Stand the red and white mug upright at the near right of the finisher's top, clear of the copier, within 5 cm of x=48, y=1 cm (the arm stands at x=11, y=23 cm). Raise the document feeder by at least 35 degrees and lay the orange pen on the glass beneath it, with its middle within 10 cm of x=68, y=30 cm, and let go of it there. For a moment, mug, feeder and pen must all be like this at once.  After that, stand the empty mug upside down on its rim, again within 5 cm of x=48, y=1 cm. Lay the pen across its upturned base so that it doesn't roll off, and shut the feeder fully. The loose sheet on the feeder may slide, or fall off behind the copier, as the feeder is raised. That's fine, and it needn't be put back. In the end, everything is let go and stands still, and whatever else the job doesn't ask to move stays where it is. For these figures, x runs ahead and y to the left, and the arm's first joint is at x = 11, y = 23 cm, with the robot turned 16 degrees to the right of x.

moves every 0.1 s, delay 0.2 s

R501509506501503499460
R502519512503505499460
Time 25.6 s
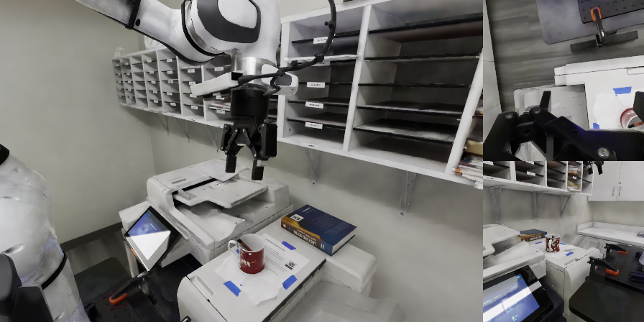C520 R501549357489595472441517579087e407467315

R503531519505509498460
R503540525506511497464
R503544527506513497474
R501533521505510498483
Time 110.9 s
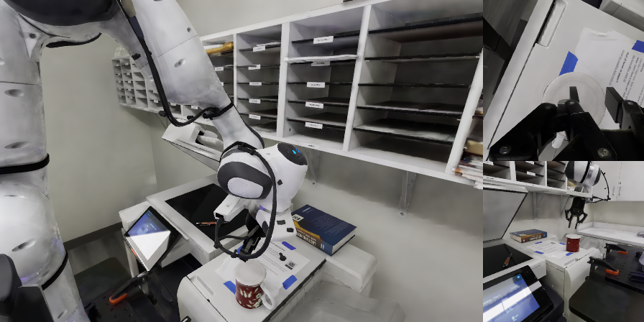C520 R501619387474593524539488591035e441473341

R479500531495497485500
R484499525496498488500
R482499527496497488500
R482499529496497488500
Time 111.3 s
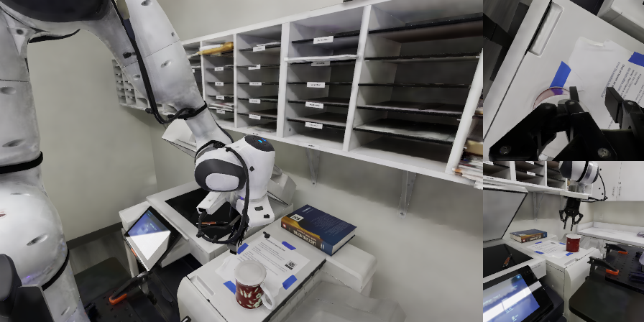C520 R493620396485597518533488594035e435471342

R479500533496496486500
R484499528498497489500
R482500529498497489500
R482500531497497488500
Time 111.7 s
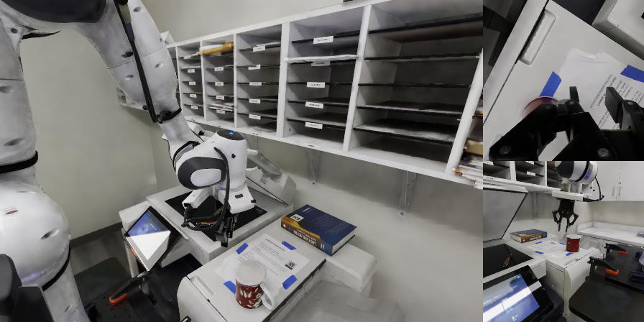C520 R487620402494599513528489595035e432470343

R478500535497496486500
R482500530499498490500
R481501531499498490500
R483502532498497489500
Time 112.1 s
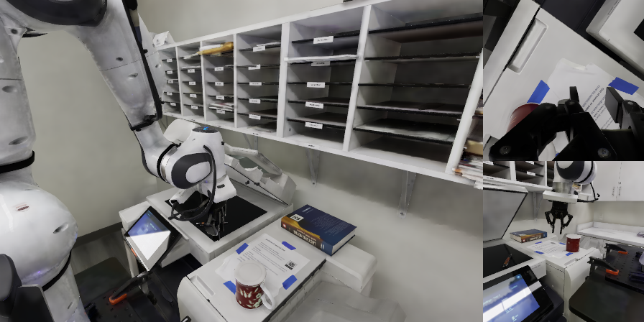C520 R479620411505599509522490597035e430470344

R481503537497497487500
R488503532498498491500
R490506536497498490500
R492508539496497489500
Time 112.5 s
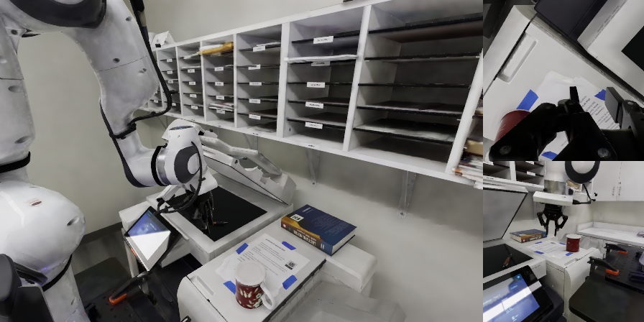C520 R469620419516598507516490598035e428470347

R491509544494497487500
R493513549494497487500
R497516554494497487500
R501519554495497488500
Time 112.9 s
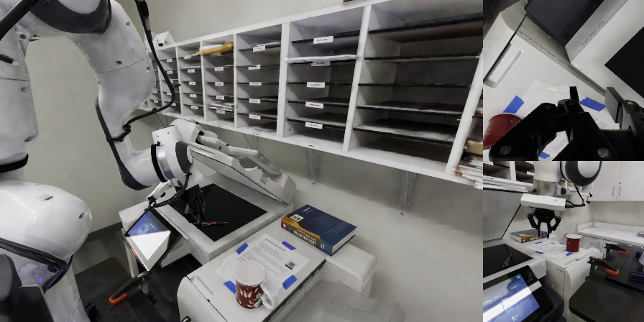C520 R463621427524597505512492599035e426472351

R506523556495497489500
R508525556495497489500
R509527558496497489500
R508522546497498492500
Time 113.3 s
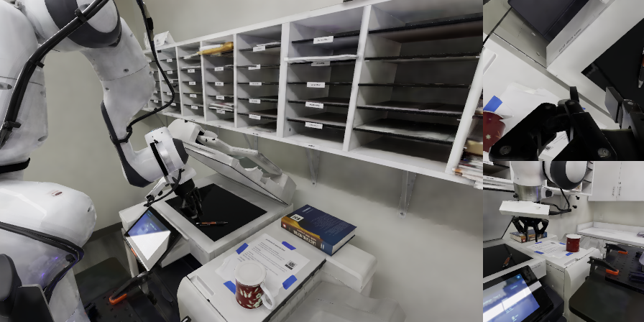C520 R461624440535594502507495600035e424477363

R507523545497498492500
R507521543497498492500
R506520543497498492500e500530536
R505519540497498493500e500529534
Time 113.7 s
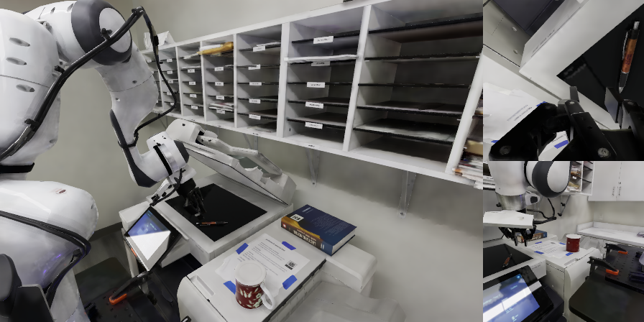C520 R461629451541591501505497600035e422483373

R504518536497498494500
R505515527498499496500
R505513523498499496500
R504512521499499496500
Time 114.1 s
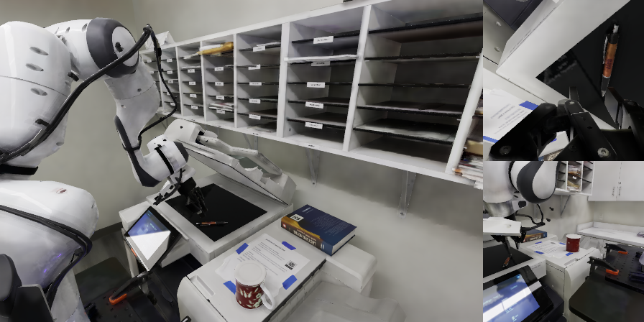C520 R461632459545589500503499600035e422488379

R503511520499499496500
R502511520498499497500
R501511519498499497500
R501512519498499497500
